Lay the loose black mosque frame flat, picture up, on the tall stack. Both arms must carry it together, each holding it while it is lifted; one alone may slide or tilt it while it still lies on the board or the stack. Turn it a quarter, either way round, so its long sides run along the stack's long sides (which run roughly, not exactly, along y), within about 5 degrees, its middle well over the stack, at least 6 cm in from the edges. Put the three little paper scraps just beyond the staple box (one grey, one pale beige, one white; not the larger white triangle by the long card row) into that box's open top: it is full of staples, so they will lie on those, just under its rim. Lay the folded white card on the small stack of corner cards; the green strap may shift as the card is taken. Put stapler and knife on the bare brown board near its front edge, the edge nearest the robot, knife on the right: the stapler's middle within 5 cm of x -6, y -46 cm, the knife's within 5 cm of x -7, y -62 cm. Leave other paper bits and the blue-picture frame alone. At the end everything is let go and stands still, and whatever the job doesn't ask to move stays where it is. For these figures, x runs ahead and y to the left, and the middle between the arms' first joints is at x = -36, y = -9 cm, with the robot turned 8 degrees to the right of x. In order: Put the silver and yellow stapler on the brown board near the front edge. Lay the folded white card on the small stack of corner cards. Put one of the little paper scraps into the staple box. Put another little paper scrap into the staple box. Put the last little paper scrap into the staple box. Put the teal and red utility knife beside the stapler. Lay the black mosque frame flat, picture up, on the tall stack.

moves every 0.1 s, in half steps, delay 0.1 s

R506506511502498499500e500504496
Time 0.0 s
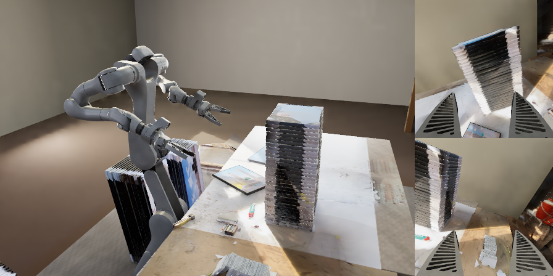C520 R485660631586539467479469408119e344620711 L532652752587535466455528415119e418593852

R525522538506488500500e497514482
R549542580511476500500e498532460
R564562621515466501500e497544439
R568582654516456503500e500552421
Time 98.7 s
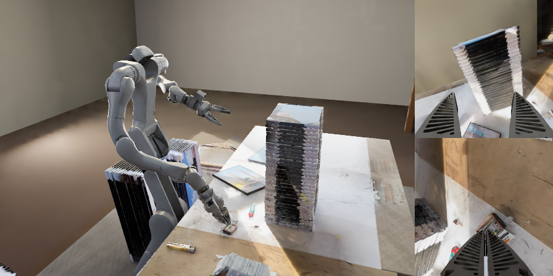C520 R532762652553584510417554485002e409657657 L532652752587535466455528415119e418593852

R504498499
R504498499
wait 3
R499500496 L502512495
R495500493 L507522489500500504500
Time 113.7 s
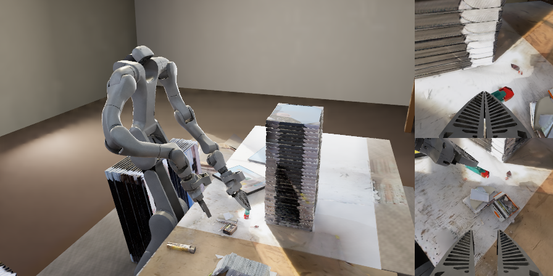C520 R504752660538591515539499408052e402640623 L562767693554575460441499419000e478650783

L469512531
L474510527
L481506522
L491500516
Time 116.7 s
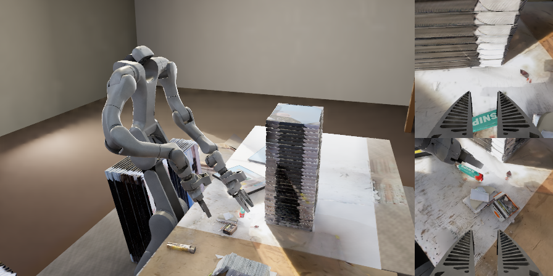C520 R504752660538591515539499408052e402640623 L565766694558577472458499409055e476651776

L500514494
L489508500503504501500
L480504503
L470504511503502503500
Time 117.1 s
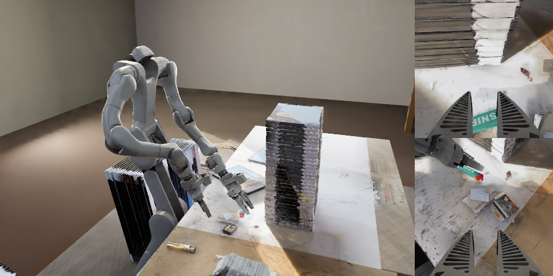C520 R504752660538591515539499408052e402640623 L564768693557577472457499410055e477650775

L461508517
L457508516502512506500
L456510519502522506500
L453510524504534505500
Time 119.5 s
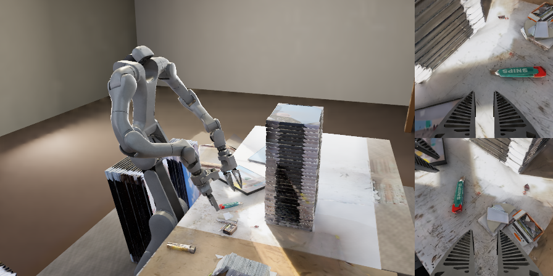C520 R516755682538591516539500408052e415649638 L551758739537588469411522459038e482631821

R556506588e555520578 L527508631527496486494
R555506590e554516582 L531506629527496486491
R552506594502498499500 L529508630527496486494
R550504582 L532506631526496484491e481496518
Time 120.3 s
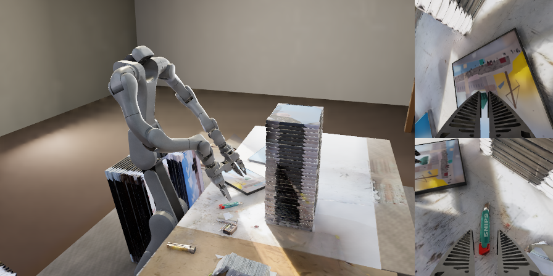C520 R533758712538591517541500409052e434652663 L567759789557582502423555468013e477627828

R506500504 L527508624525496486500
L524506611523496487500
L521506590517496489500
L517504562512498493495
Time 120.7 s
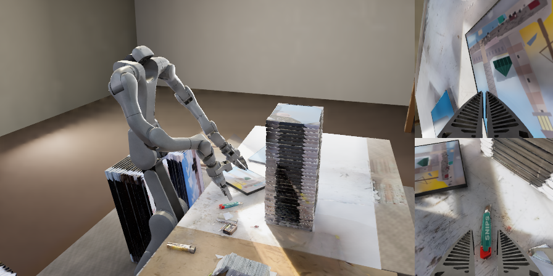C520 R534758713538591517541500409052e435651664 L573760813565574517430567475005e476628828

L510502543509500497495
L507500519
L502502506
hold
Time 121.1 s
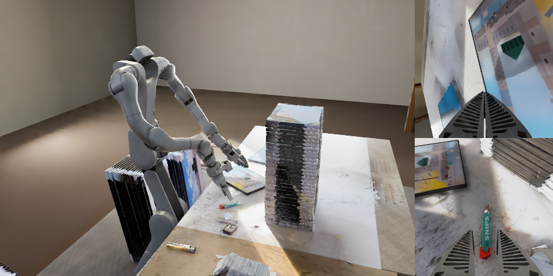C520 R535758713538591517541500409052e435651664 L575760821567571522432570478000e476629827

hold
hold
R504512500 L500510500
R509524501500502500500 L503518503
R516538503500506500495 L503524503
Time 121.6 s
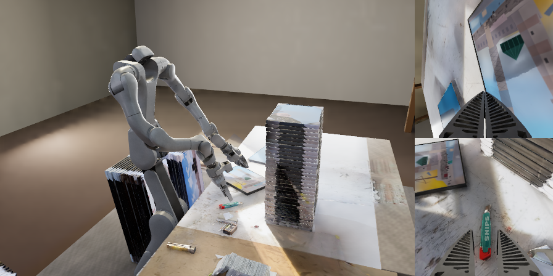C520 R535760713538591517541500409052e436651665 L575761821567571522432570479000e477629826

R522550507500508500495 L503528501
R519542510500504500495 L501524497
R517528511 L500516496
R510516505 L499512498
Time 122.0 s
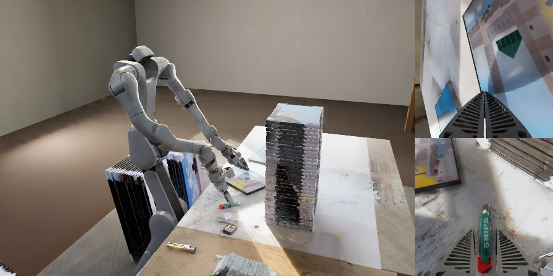C520 R538769713539591515538500407046e439650672 L576766822567571522432570479000e477632823

R505508502 L497510499
R503504501500502500473 L497508499
R501500502500500500473 L497506497
R500498500502500499490 L497504499
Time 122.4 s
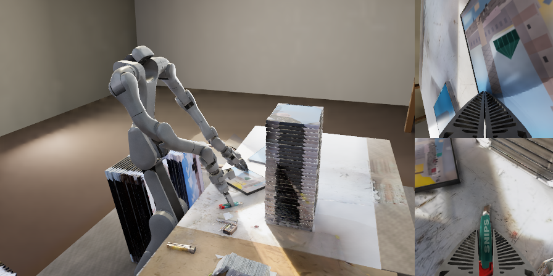C520 R539770714539591515538500407027e441649675 L575767822567571522432570478000e478633821

R501500497500500500494 L497504499
R499500498500500500494 L497504499
R501500502500500500494 L495504498
R500500500500500500504 L495504498
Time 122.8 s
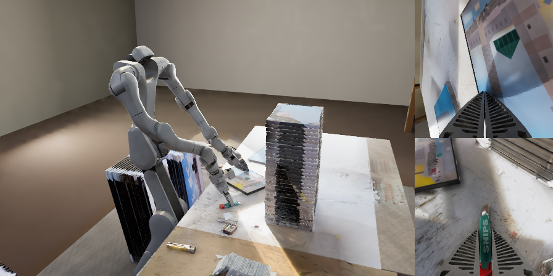C520 R539770714539591516538500407025e441649675 L576767822567571522432570479000e478634821

L496504500
L496504500
L497504499
L497502499
L496502500
L496504500
L496504500
L497502499
hold
L497502499
R500490500 L491506499
R500478500 L484510497
R497456497 L474508495
R492438496 L467508493498502501500
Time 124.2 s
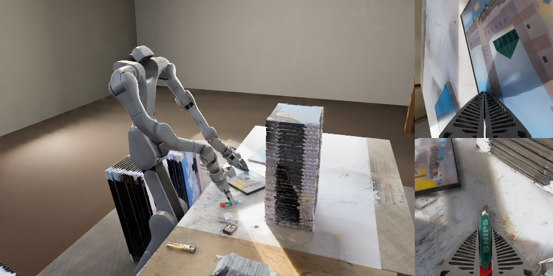C520 R540766714540590515538499408025e440649672 L575767821568570522433571479000e477634821

R476446470501506502500 L460508496499504503500
R461460446501512502500 L454508498
R440488420501514502500 L449508494501502502500
R432504408501516502500 L444508493501504502500
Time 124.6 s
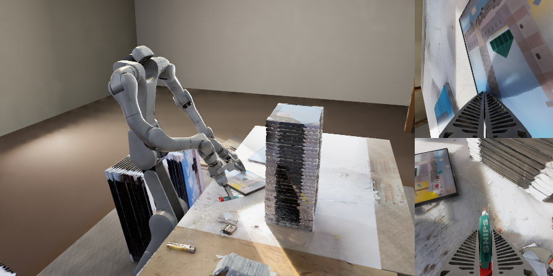C520 R537755706541590513533499406025e433652663 L569767819569570519433571481000e474633824

R423514392500520504500 L441508492499504503500
R421512391501520504500 L441508490500504504500
R418512388501520504500 L438508487500506506500
R419512387501520502500e409502461 L436508483499506509500
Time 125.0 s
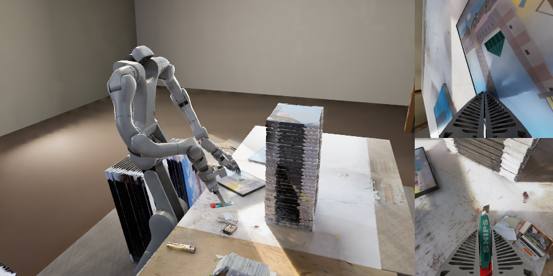C520 R525755685543590508520499402025e417654652 L560767816569570516432571483000e470632828

R420512389501520502500e411496467 L435508481499506509500
R414514395500520504500 L437508479499506509500
R418512394501520504500 L437508474499506509500
R422510393501520502500 L438508472499506509500
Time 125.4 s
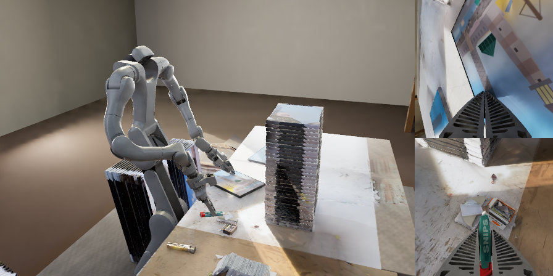C520 R512755662543590502506499400025e402653644 L551767811567573513429569486000e467630831

R500500500500500500500 L500500500500500500500
R500500500500500500500 L500500500500500500500
R504490482 L511502511
R489500476 L514500516
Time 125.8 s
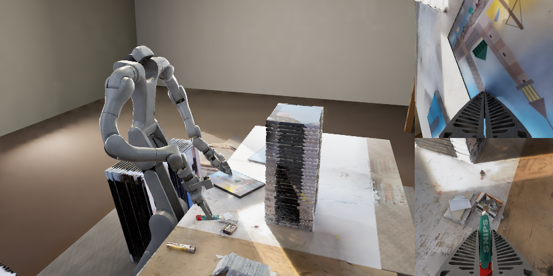C520 R508755654544590499501499400025e396652641 L546767808566574511427567487000e466630832

R493504505 L514498514
R495502504 L504500505
R495502504 L504500505
R498502505 L503500503
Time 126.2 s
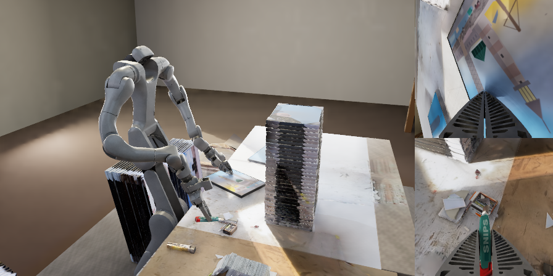C520 R507755652544590499500498400025e395651640 L548767809566574511427567487000e467629832

L501500504
L501500504
L501500504
L503498503
L503498503
hold
L501500504
R494500489 L501492504
R489500481500504500500 L503484503
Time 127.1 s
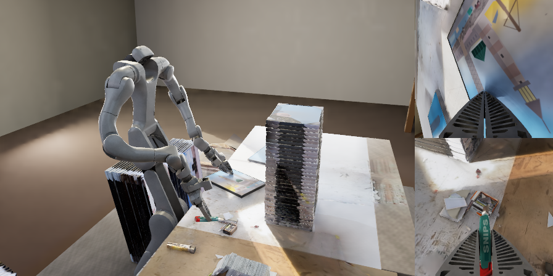C520 R507755653544590499500499400025e395651640 L548767809566574511427567487000e467629832

R475502462500508500500 L504472505
R465502451500508500500 L508460505
R448506430499512503500 L507454506
R436506415501516502500 L507450508
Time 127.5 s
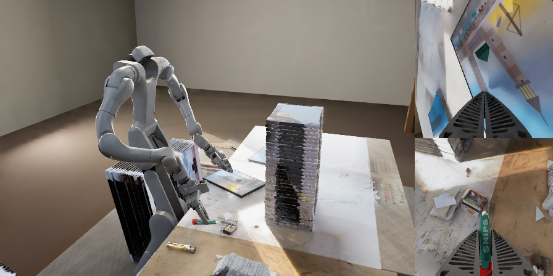C520 R503755644544590497494499400025e390649637 L547763809565575511426566486000e467626834

R428508403501516502500 L507466508
R422510401499516503500 L507484506
R422510399500518504500 L508492505
R420512400501518504500 L510492505
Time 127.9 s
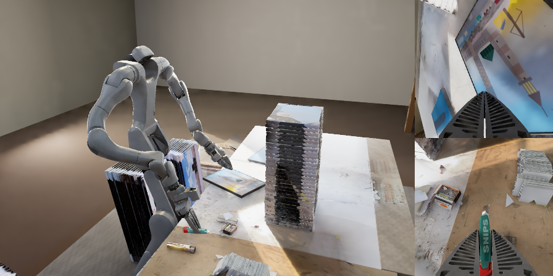C520 R491755624543590491481500402025e380643632 L547758809565575511426566486000e467622836

R421510397499518503500 L510492505
R419512398500518504500e459474494 L510492505
R421512402501518504500e466478495 L508494505
R419514404501518504500 L505496502
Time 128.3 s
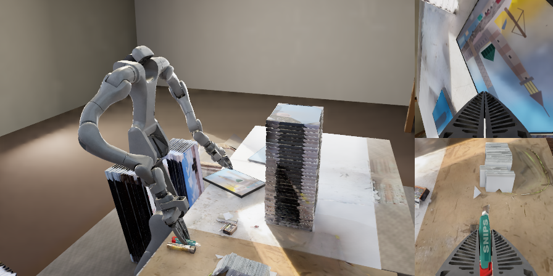C520 R478755602541590486468500405025e373637629 L548758809566575511427567486000e467622836

R427520412500516504500 L503496501
R436524419499514503500
R458542445501510502500
R472556466501506502500
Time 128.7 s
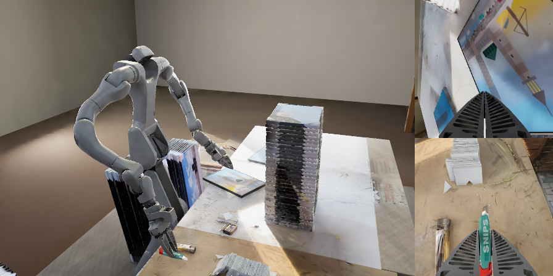C520 R465759585538591482457500410025e370634628 L548757810566574512427567486000e467622836

R495544487
R506526493
R506520500
R503518501
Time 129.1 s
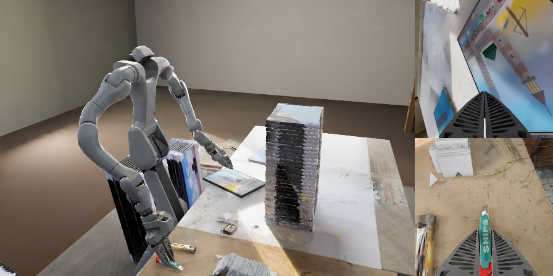C520 R463767582537591481455500411025e373638630 L548757810566574512427567486000e467622836

R503512501
R503508501
R503504501498498501523
R503502501498498501523
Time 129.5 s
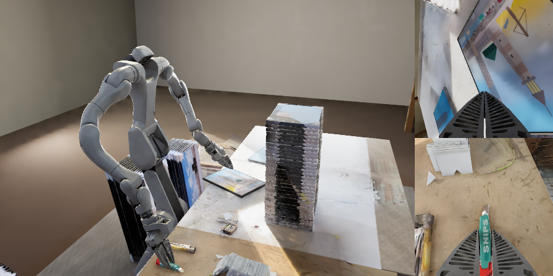C520 R463769582538591481455500411028e374639631 L548757810566574512427567486000e467622836

R501500502498498501515
R501498502
R501480502
R496464501
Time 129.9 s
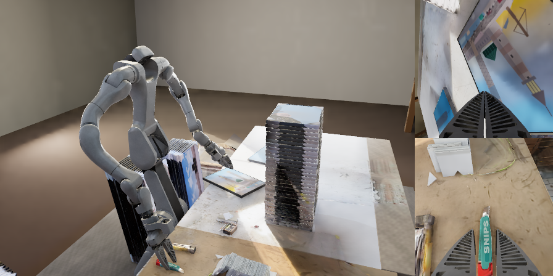C520 R464768582538591481455500411046e373638631 L548757810566574512427567486000e467622836

R493440503
R487428505
R484444508
R481468511
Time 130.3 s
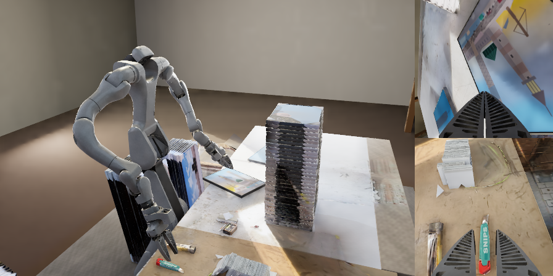C520 R465755581539590480455500411046e369633627 L548757810566574512427567486000e467622836

R486486509
R491498505
R493502503
R496500501
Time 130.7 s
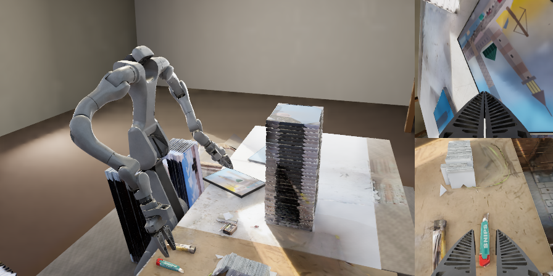C520 R463752582538590481456499410046e366630626 L548757810566574512427567486000e467622836

R496500501
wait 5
L509504507500496500500
L518508513501492497500
L532514522500486496500
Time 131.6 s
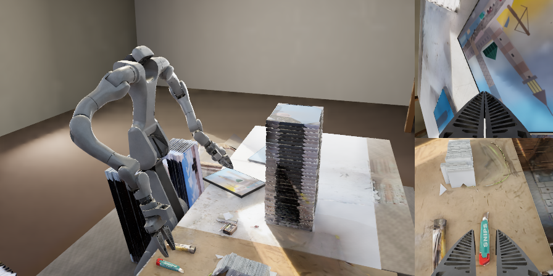C520 R463752582538591481456499410046e366629626 L549758811566574513428567486000e467623836

L541518530502480493500
L536514523500482496500
L528512513499488496500
L517506506499494498500
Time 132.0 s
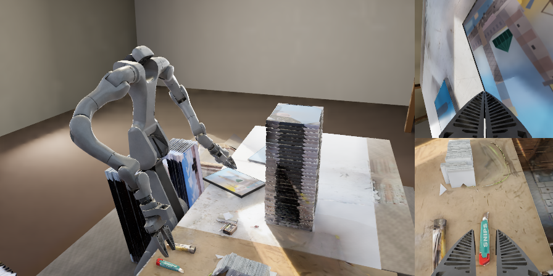C520 R463752582538591481456499410046e366629626 L555761817567571521432570479000e468628832

L507502497
L502500495
hold
hold
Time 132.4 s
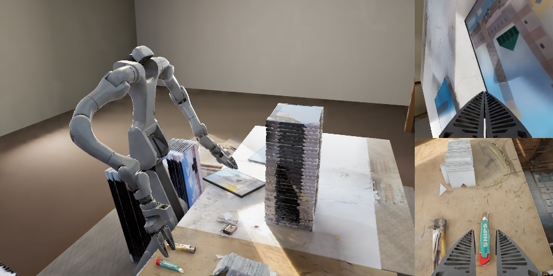C520 R463752582538591481456499410046e366629626 L557761817567571522433570477000e468630831

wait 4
L499508498
L499516498
L499522498
L503524497
L502520495
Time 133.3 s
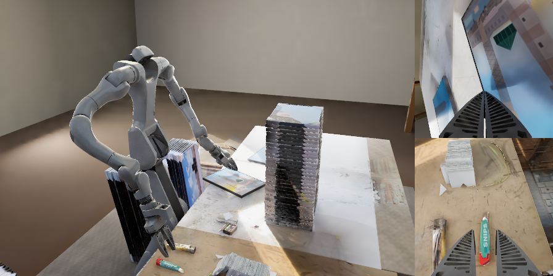C520 R463752582538591481456499410046e366629626 L556764817566571523433570477000e468631829

L502514495
L500510496
L500510496
L500508496
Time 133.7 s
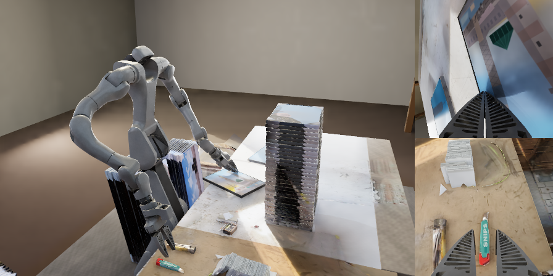C520 R463752582538591481456499410046e366629626 L556767817566571523433570477000e468633827

L499506496
L494506496
L494506496
L494506496
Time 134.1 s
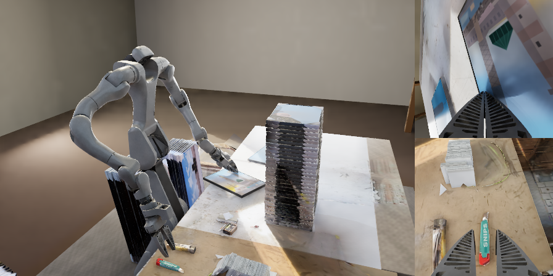C520 R463752582538591481456499410046e366629626 L557767817567571523433571477000e468634827

L494506496
L494506496
L494506496
L494506496
L494506496
L494506496
L494506496
L494506496
L494506496
L494506496
L489506493
L484506491500504504500
L479506489500504504500
L473506491500504504500
L468508488500504504500
L463508486500506504500
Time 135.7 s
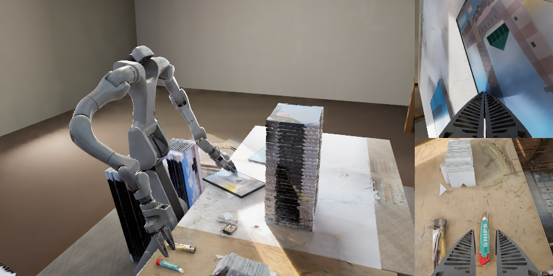C520 R463752582538591481456499410046e366629626 L555767815566572521432570478000e468633828

L457508482500508504500
L452508480500508504500
L449506478498508507500
L448508475498508507500
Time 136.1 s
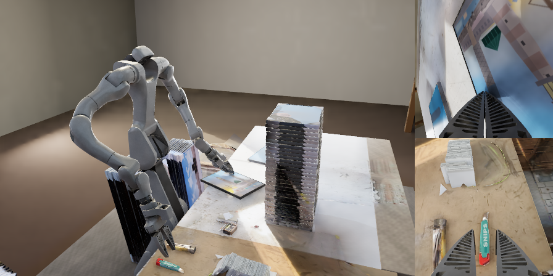C520 R463752582538591481456499410046e366629626 L549767811566573517430569481000e466632830

L450508474500508506500
L449508472500510504500
L450508469500510504500
L450508469500508506500
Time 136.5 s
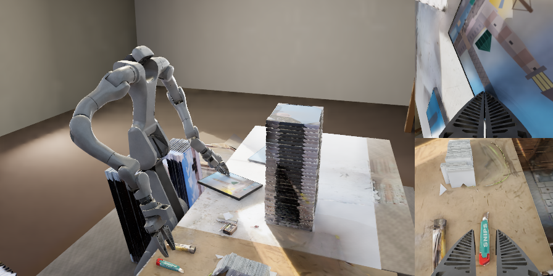C520 R463752582538591481456499410046e366629626 L541767805566574513427567485000e464631831

L451508467498508507500
L453508466498508507500
L453508466500510504500
L454508464500510504500
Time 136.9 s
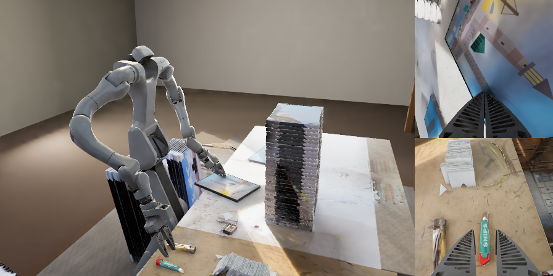C520 R463752582538591481456499410046e366629626 L534767799565576510425565489000e463631832

L454508464500508504500
L456508461500508504500
L459506458500508504500
L459508460500508504500
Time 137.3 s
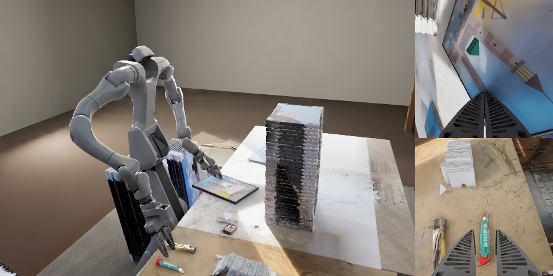C520 R463752582538591481456499410046e366629626 L528767792565576506424565494000e462633831

L468508465499506503500
L472506470499506503500
L474506476
L479506484
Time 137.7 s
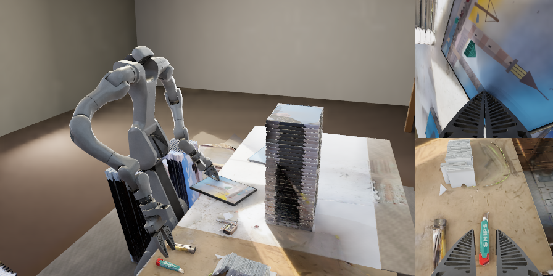C520 R463752582538591481456499410046e366629626 L524767786565576504424565497000e461634830

L486500490
L489494493
L495480498
L497470503
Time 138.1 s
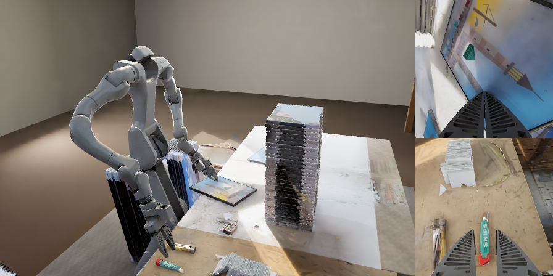C520 R463752582538591481456499410046e366629626 L522766784564577503423564497000e461634831

L497460503
L493456505
L495472504
L495492504
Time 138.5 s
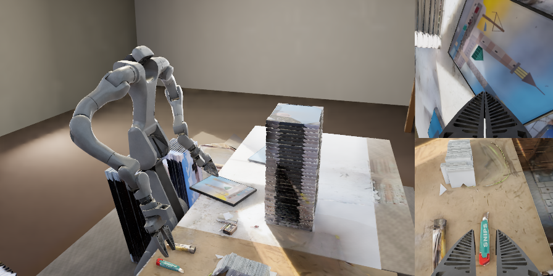C520 R463752582538591481456499410046e366629626 L522759784563577503423564497000e461630834

L497500503
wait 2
R503500501e500500500
R511500502497496497500e501502502
R525498504494490496500e501506504
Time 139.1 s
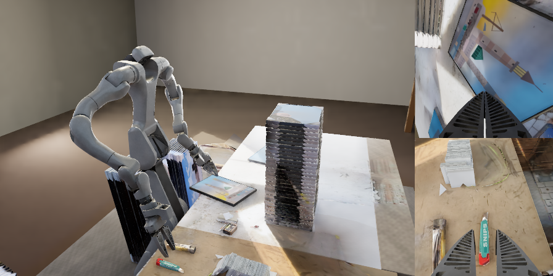C520 R463752582538591481456499410046e366630626 L522758784563577503423563497000e461629834

R538496509493486494500e506508504
R554490514490482491500e508510505
R568486517487478488500e508514505
R580482526486474486500e511516507
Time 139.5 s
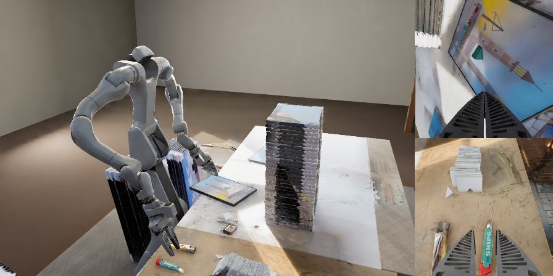C520 R470752583543588479466495406046e367631627 L522758784563577503423563497000e461629834

R592478534486470484500e514518508
R601472548485466482500e516518509
R610464561484462480500e516520509
R614458577483458478500e519520510
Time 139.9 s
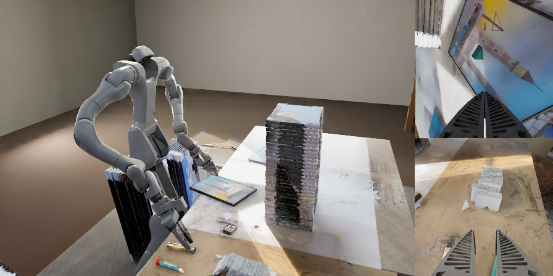C520 R487748591556580481487486402046e369634628 L522758784563577503423563497000e461629834

R615452592481454477500e521520509
R614448607481450477500e522520509
R610444623481448477500e525522510
R604440636481448477500e525522510
